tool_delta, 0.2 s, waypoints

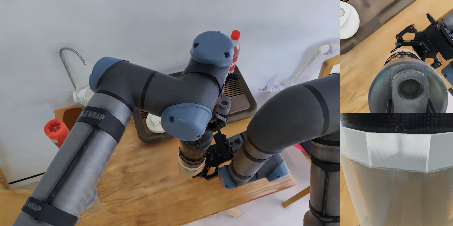R 68 980 335, -89 34 -29, -31 0 95, 78. L 74 680 340, 0 100 -1, 94 0 -33, 34. Camera 1007, 0 87 50, 100 0 0

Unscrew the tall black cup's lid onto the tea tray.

R500500500500500500460 L500499517500500500466
